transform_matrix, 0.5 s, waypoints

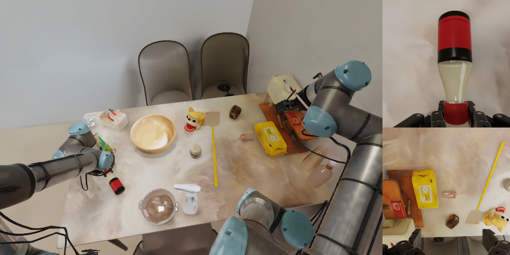R 370 -480 431, 47 0 -88, 2 100 1, 88. L 441 326 22, -19 -12 -97, -51 86 0, 33. Camera -121 -24 1020, 62 -10 -78, -16 -99 0
right matrix: -0.884 0.016 0.467 0.370 0.020 1.000 0.003 -0.480 -0.467 0.012 -0.884 0.431; gripper: 0.088
left matrix: -0.835 -0.514 -0.195 0.441 -0.500 0.858 -0.118 0.326 0.227 -0.001 -0.974 0.022; gripper: 0.033

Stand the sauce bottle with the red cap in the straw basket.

left matrix: -0.806 -0.591 0.031 0.457 -0.586 0.804 0.104 0.301 -0.087 0.066 -0.994 0.139; gripper: 0.000
